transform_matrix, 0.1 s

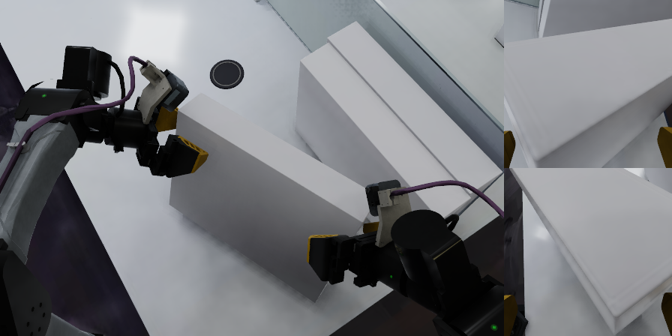R 234 -55 215, 46 63 -63, 40 -78 -49, 93. L 368 194 207, 21 -79 -58, -75 -51 42, 93. Camera 57 0 901, 36 12 -93, 14 -99 -8
right matrix: 0.796 0.395 0.459 0.234 0.024 -0.778 0.628 -0.055 0.605 -0.489 -0.629 0.215; gripper: 0.093
left matrix: 0.626 -0.751 0.210 0.368 -0.348 -0.510 -0.787 0.194 0.698 0.419 -0.580 0.207; gripper: 0.093

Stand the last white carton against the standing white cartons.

right matrix: 0.724 0.413 0.552 0.231 -0.084 -0.742 0.665 -0.048 0.684 -0.528 -0.503 0.261
left matrix: 0.546 -0.834 0.085 0.361 -0.326 -0.305 -0.895 0.148 0.772 0.460 -0.439 0.240
